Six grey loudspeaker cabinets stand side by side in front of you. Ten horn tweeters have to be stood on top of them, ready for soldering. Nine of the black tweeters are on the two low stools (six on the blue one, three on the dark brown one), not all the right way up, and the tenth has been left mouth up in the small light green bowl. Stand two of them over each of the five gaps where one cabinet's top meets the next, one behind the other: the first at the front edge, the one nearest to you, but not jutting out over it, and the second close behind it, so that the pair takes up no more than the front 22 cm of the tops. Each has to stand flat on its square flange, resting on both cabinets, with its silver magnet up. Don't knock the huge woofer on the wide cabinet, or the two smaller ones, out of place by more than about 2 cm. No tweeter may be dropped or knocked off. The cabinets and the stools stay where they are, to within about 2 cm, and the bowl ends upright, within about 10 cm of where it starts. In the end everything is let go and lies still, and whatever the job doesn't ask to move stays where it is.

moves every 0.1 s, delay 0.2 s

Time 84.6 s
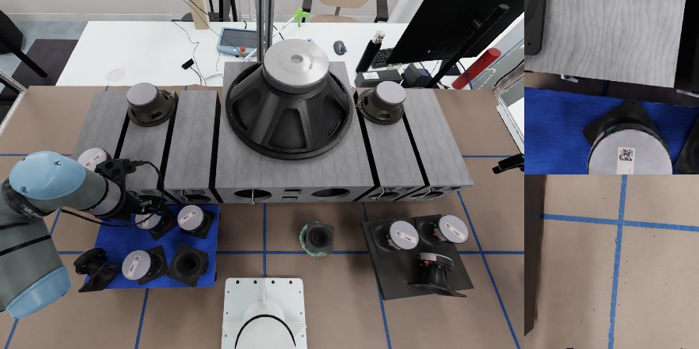C566 R708655324503600500600497507088 L418653287500600500598500518087

hold
hold
hold
hold
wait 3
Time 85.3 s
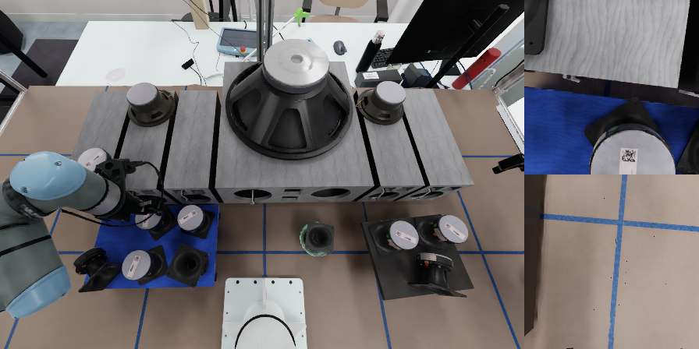C566 R708655324503600500600497507088 L418653288500600500598500518087

hold
L501503500
L501506500
L501508500
L501510499
L500511499
L500512499
L499512499
L499512499
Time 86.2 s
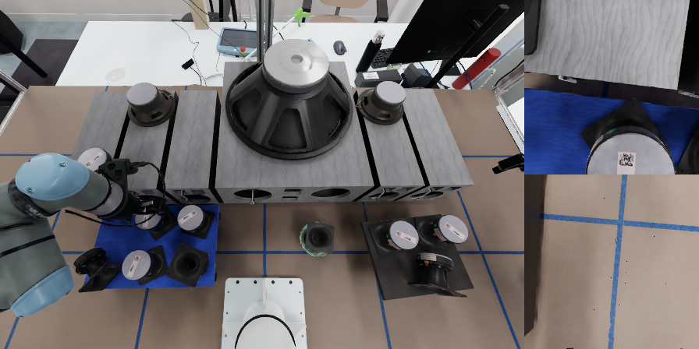C566 R708655324503600500600497507088 L418655288500600500598500518087

L499512499
L499512499
L499512499
L499511499
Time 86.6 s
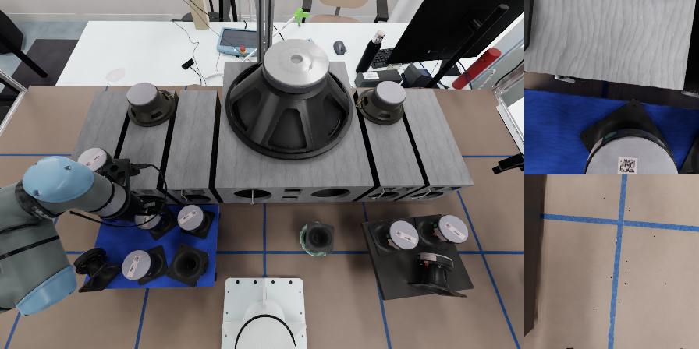C566 R708655324503600500600497507088 L418658288500600500598500518087

L499510499
L499509499
L499507500
L499505500
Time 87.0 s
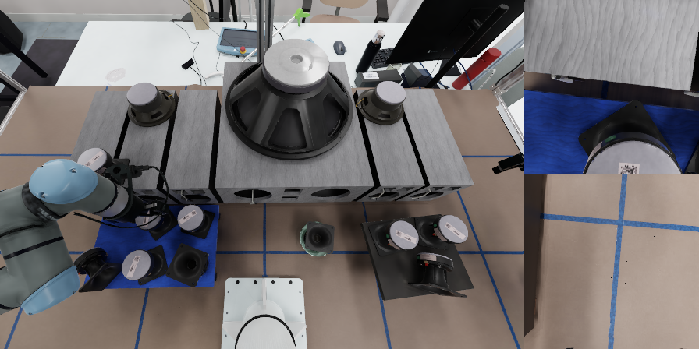C566 R708655324503600500600497507088 L418660288500600500598500518087

L499504500500500500460
L499503499500500500460
L499502499500500500460
hold
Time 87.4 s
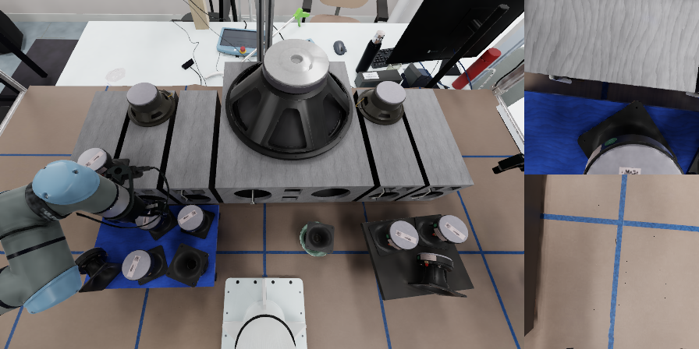C566 R708655324503600500600497507088 L418661288500600500598500518087

L499500499500500501460
L499500499500500501460
L499500499500500501460
hold
